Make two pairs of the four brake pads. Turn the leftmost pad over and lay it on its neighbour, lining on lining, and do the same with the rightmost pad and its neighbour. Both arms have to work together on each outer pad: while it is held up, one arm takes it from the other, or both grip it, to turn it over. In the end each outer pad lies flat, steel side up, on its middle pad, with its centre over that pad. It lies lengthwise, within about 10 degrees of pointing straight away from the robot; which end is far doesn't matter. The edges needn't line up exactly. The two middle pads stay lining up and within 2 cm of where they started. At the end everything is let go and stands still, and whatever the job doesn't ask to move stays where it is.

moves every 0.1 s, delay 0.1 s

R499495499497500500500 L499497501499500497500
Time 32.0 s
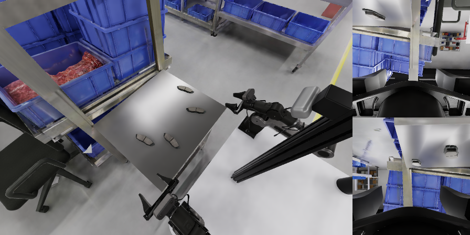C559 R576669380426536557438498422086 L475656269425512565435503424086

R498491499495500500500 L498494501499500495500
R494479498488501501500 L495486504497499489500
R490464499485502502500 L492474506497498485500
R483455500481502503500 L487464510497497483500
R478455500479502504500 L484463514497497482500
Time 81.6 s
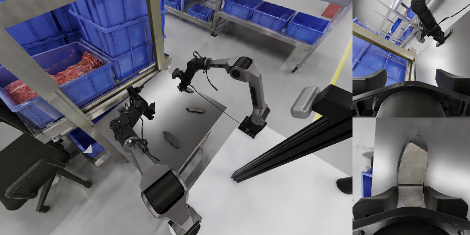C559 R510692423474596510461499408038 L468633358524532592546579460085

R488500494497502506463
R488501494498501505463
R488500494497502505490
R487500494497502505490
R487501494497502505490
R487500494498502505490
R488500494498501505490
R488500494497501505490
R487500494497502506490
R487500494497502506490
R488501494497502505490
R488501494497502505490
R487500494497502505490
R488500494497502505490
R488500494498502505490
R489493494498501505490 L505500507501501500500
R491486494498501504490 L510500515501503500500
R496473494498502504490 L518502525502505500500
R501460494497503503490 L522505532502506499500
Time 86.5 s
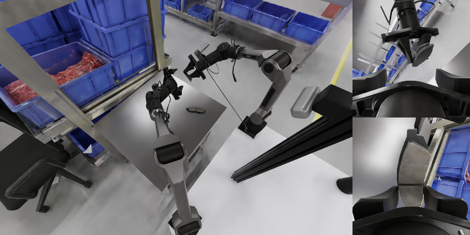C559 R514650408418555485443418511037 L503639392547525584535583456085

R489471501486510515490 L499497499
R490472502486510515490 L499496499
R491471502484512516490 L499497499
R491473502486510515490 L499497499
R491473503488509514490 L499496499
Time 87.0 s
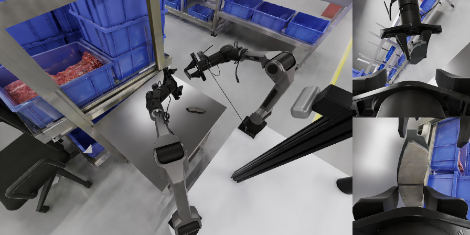C559 R515647408413547489452417528037 L503639392547525585535583456085

R491474503489507513490 L499497499
R491476503490506512490 L499497499
R490477503491505512490 L499497499
R490478503492504511490 L499497499
R490478503493503511490 L499497499
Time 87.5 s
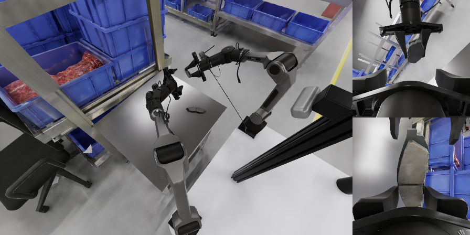C559 R515646408411545492455417534037 L503639392547525585535583456085

R490478502493503511490 L499497499
R490478502493503511490 L499497499
R489478502494503511490 L500497499
R489478502494503511490 L500497499
R490478502494503511490
R490478501494503511490
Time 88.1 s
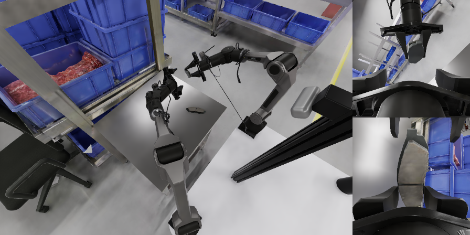C559 R515646408411545492456417535037 L503638392547525585535583456085

R489478501494502511490
R489478501494502511490
R489478501494502511490
R489478502494502511490
R489478502494502511490
R489477501494502511490
R489477501494502511490
R489478502494502511490
R489478502494502511490
R489478501494502511490
R489478501494502511490
R489478501494502511490
R489478501494502511490
R489478501494502511490
R490479501494502510490
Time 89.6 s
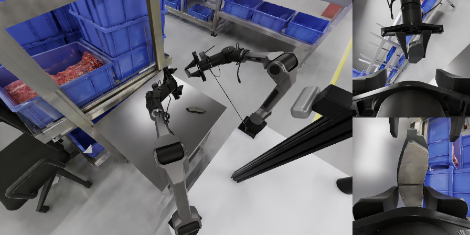C559 R515645408410543493457417536037 L503638392547524585535583457085

R491482501494502508490
R493486501495501507490
R494489500495501506490
R494489500495501505490
R494490500496501505490
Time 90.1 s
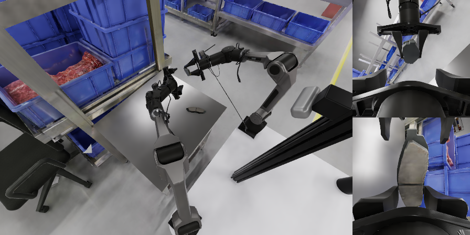C559 R514643408409540493460416537037 L503638392547524585535583457085

R494490500496501505490
R495491500496501505490
R495491500496501505490
R495491500496501505490
R495491500496501505490
R495491500496501505490
R495492500496501504490
R496495500498500503490
R498497500
